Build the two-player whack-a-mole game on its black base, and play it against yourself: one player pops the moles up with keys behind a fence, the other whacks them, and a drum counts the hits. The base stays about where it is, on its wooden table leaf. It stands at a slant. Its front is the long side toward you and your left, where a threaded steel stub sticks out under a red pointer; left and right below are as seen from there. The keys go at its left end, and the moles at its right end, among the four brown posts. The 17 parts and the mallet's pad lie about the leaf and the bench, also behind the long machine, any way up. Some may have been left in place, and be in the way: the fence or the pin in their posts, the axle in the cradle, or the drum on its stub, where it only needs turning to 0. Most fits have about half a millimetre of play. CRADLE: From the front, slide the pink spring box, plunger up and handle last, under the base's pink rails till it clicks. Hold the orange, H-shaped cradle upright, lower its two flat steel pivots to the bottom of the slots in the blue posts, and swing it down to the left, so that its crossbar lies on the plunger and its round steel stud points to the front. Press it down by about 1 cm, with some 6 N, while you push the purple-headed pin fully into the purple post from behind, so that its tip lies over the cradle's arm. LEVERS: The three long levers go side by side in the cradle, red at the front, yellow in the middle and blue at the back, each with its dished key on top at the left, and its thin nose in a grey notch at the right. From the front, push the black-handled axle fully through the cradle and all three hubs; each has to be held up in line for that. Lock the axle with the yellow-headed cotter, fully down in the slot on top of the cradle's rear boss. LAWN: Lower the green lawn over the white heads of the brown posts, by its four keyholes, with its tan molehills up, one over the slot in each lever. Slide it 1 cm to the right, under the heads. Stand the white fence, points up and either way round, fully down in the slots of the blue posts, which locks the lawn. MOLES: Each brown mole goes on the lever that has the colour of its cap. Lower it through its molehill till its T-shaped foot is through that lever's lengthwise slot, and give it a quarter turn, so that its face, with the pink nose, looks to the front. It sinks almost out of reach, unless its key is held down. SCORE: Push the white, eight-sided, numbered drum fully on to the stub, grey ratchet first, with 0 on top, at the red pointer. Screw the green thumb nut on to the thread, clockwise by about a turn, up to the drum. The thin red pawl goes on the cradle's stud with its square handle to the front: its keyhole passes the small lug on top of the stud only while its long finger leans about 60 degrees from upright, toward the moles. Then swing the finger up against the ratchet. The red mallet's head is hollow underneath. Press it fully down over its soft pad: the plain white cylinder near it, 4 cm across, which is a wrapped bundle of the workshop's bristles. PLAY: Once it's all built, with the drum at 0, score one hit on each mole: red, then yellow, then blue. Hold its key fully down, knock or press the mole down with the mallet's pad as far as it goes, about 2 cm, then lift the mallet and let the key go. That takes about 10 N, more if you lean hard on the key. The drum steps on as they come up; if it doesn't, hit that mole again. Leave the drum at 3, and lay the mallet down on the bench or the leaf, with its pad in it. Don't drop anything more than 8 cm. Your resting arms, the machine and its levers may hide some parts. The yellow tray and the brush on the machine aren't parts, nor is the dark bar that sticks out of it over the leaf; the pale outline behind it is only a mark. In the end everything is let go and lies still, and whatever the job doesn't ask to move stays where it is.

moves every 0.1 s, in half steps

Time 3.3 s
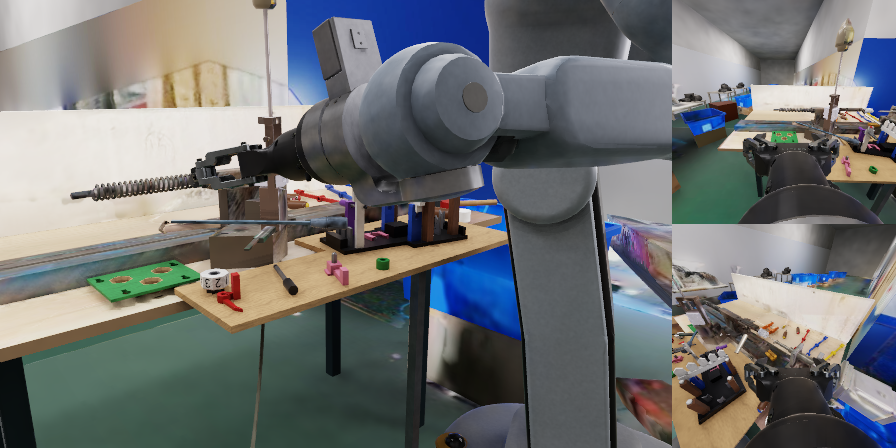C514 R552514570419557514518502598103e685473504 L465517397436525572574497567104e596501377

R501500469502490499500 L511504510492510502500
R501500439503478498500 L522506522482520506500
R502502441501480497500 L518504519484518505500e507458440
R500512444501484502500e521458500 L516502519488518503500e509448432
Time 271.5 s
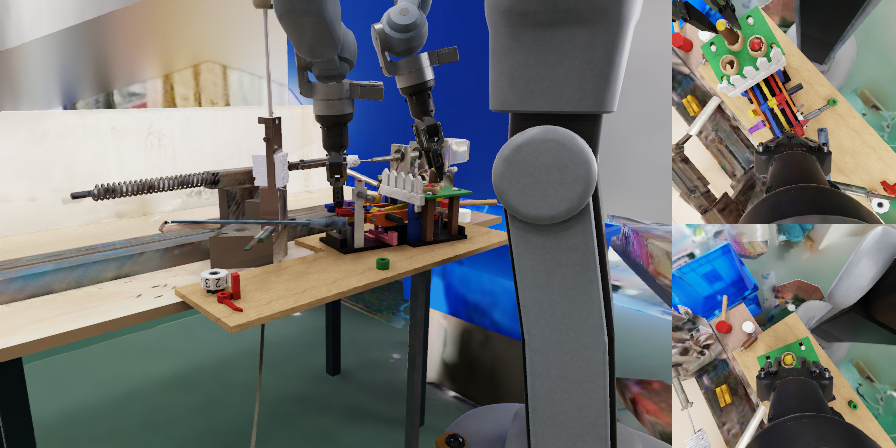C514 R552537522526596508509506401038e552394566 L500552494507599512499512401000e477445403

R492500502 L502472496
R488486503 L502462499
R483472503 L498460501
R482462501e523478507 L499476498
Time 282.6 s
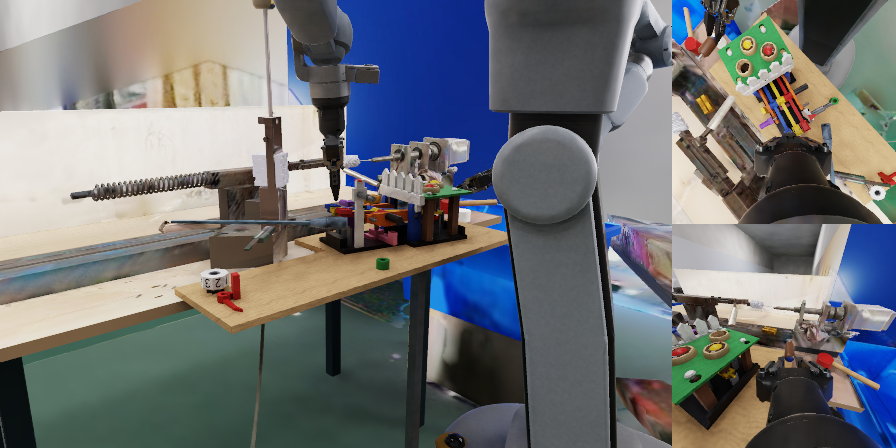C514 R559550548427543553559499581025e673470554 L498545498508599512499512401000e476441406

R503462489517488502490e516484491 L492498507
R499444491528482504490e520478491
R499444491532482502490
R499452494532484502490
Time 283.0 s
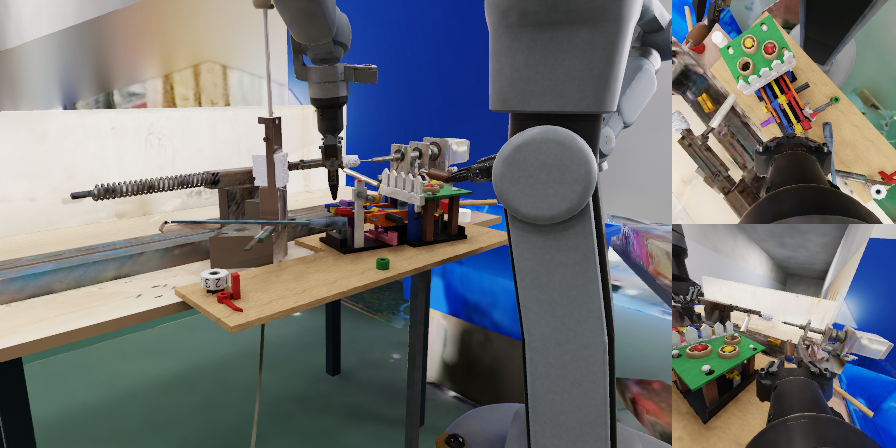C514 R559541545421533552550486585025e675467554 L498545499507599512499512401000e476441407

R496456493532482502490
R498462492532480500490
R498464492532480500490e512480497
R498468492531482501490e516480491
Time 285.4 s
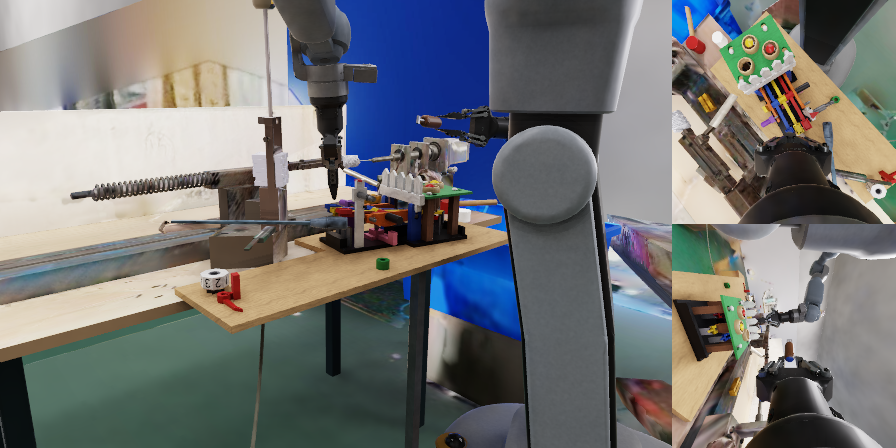C514 R553515538404497473501400509025e660437581 L498545499507599512499512401000e476440407

R496490493529476506490
R496490493529476506490
R494490494530476508490
R497492495530476508490
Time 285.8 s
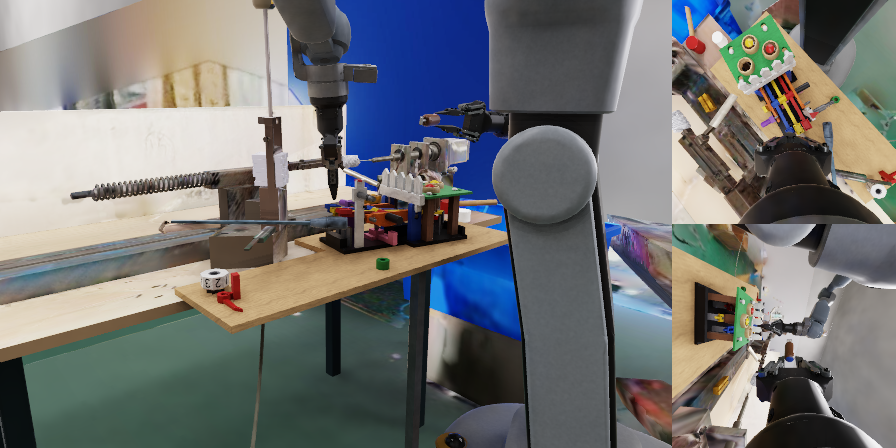C514 R552513538410500457506401488025e651431587 L498545499507599512499512401000e476440407

R497492495530476508490
R496492493528476509490
R500496496515486505490
R500496500504496502490
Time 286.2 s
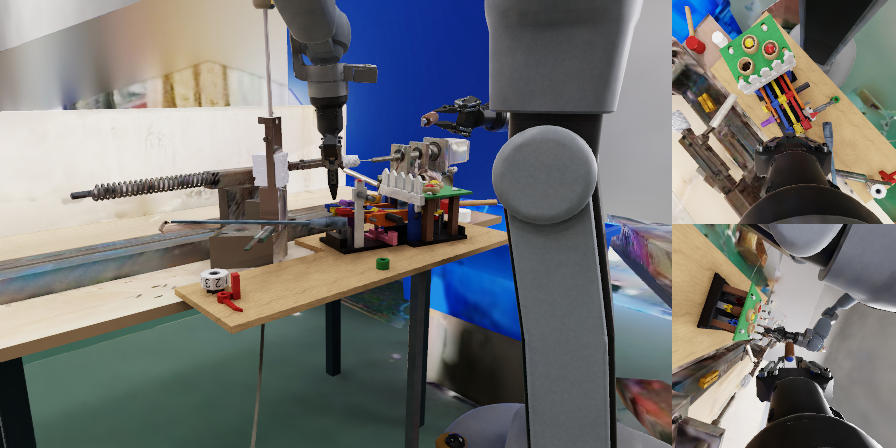C514 R551513538416503446513404474025e642424591 L498545499507599512499512401000e476440407

hold
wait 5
R500498496512490505490
R497496495524480509490
R494494497529476511490
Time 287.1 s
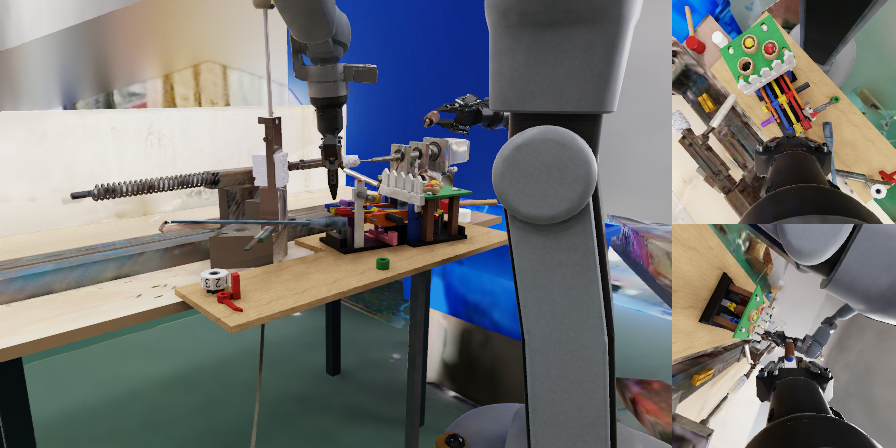C514 R551512537420505440518407468025e639422592 L498545499507599512499512401000e476440407

R492494498528476512490
R495498496527474510490e479480503
R493500500528476512490
R489498502527476514490
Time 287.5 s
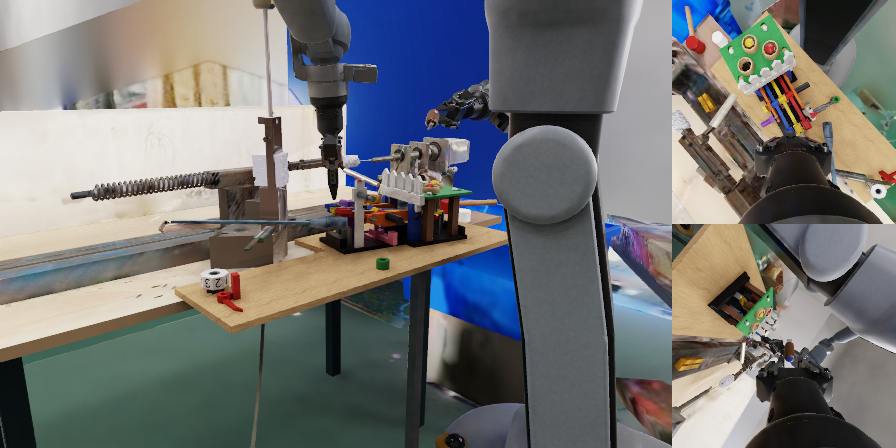C514 R550511537433512427535418454025e632417593 L498545499507599512499512401000e476440407

R493498500527476514490
R493502500525476515490
R492502498525476515490
R492502498525476515490
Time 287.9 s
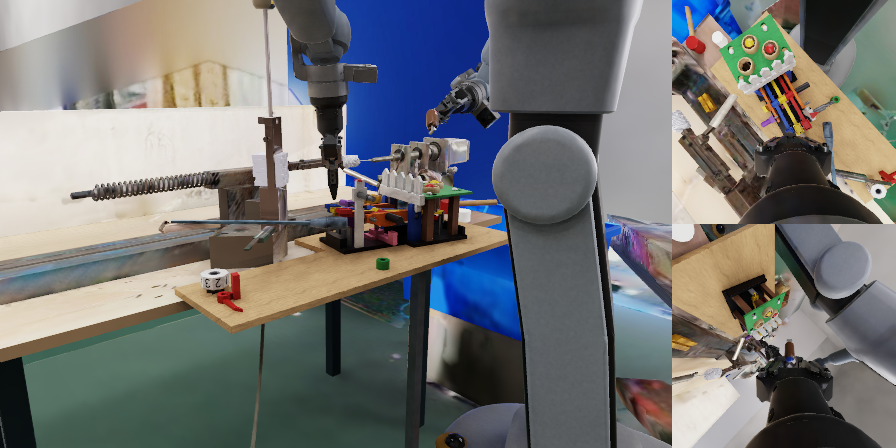C514 R548511537445520419552432448025e627413594 L498545499507599512499512401000e476440407

R492502498525476515490e487490501
R490502499523476516490e493494500
R488500500522476517490
R492504498523476516490
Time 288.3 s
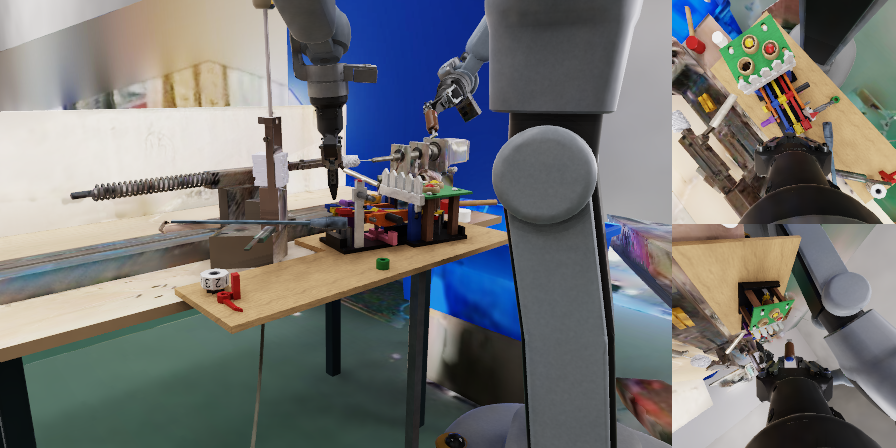C514 R546511537458528414569448450025e624411594 L498545499507599512499512401000e476440407

R491506496523476516490
R490504494522474517490e491498501
R489504493522474517490e497502502
R488504495522476517490
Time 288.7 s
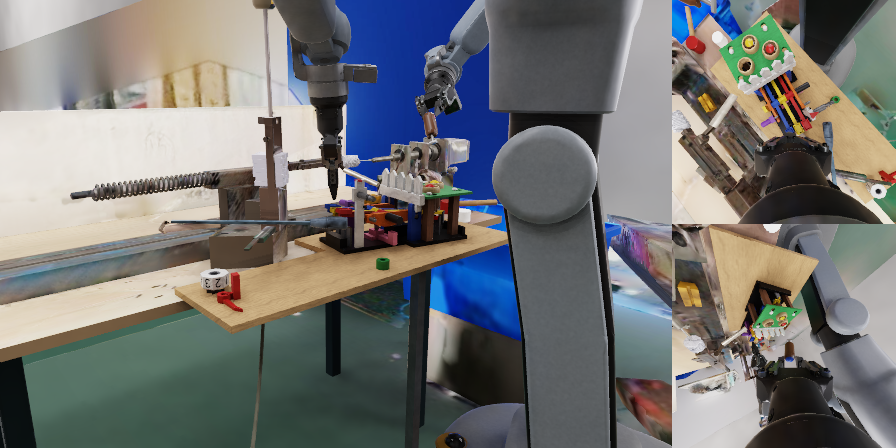C514 R544512536471538412583465457025e620409594 L498545499507599512499512401000e476440407

R489504493522474517490
R488504491520474518490
R489504490520474518490e491502501
R490506487521472516490e494506501
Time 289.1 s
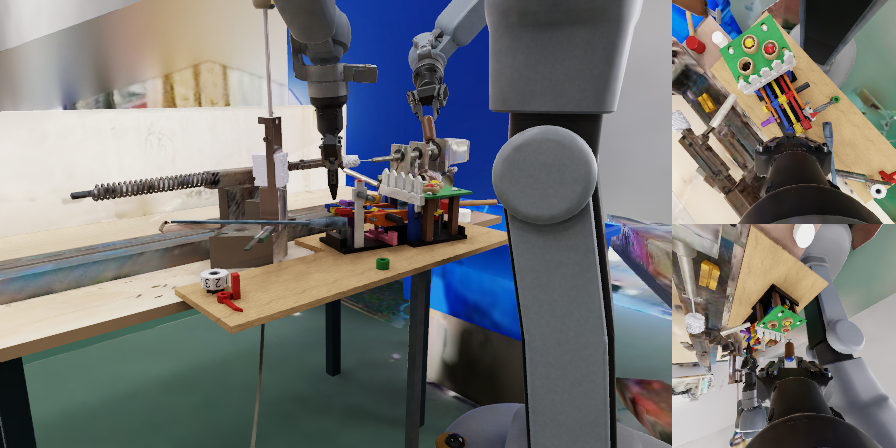C514 R542512534483549415594481471025e615406594 L498545499507599512499512401000e476440407

R485504486521474516490
R486508485521472516490
R487508486520472514490
R486508485520472514490e472498500
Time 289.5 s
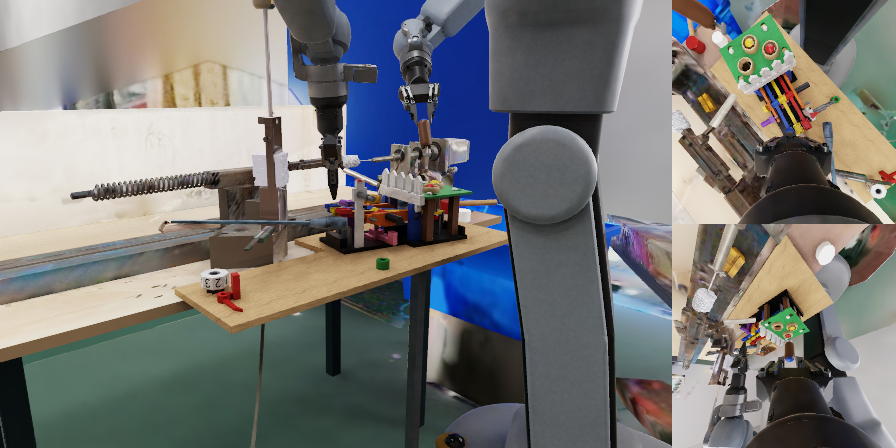C514 R539513532494561421599494489025e608403593 L498545499507599512499512401000e476440407

R486510485520472514490e477502500
R484510481519472512490
R485512483520470511490
R484514481520470511490
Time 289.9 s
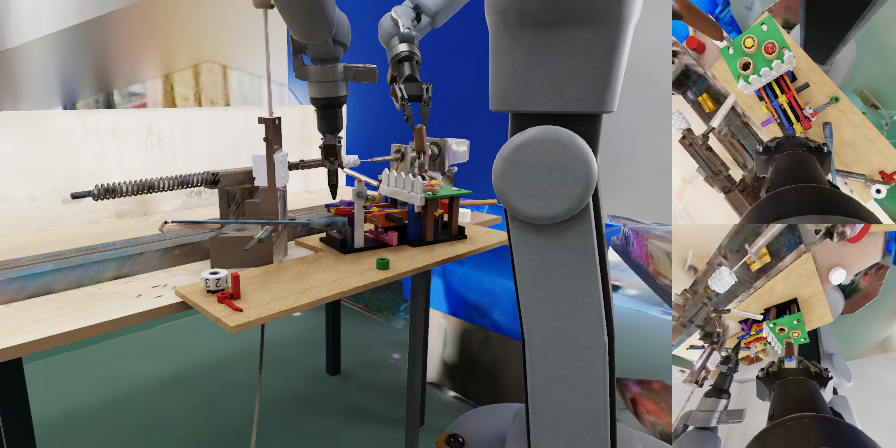C514 R536515529505572431599503510025e600401592 L498545499507599512499512401000e476440407

R486516480519470510490e450492490
R486518480520470507490e447498489
R487516482517474506490
R491512484512480505490
